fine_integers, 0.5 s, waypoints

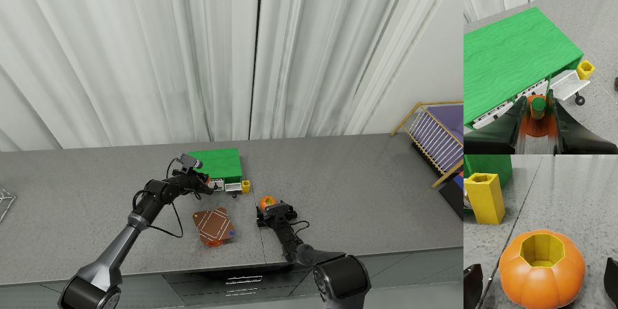R 398 -209 28, 93 17 -33, 18 -98 0, 94. L 434 38 198, 65 -47 -60, -58 -82 1, 11. Camera -50 -27 854, 66 -4 -75, -7 -100 0
39792,-20919,2802,-24674,-2324,-17568,9422,43436,3846,19849,24640,-7785,12337,1069

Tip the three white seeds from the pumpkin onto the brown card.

40738,-20802,2236,-24519,-2295,-17676,9602,43433,3840,19850,24640,-7785,12337,0
